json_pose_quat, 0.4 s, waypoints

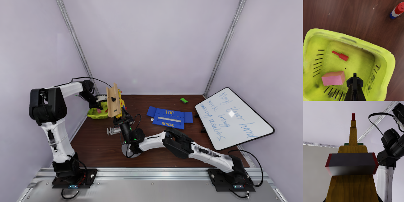R 273 195 222, 73 38 56, -11 89 -45, 44. L 433 413 101, 25 -17 -95, -92 -34 -18, 4. Camera -171 0 651, 78 1 -63, 0 -100 -1
{"right": {"position": [0.273, 0.195, 0.222], "rotation": [0.883, -0.234, 0.404, -0.044], "gripper": 0.044}, "left": {"position": [0.433, 0.413, 0.101], "rotation": [0.003, -0.803, 0.576, -0.152], "gripper": 0.004}}

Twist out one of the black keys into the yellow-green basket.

{"right": {"position": [0.273, 0.195, 0.221], "rotation": [0.884, -0.236, 0.402, -0.043], "gripper": 0.000}, "left": {"position": [0.435, 0.411, 0.069], "rotation": [0.011, -0.814, 0.565, -0.134], "gripper": 0.000}}
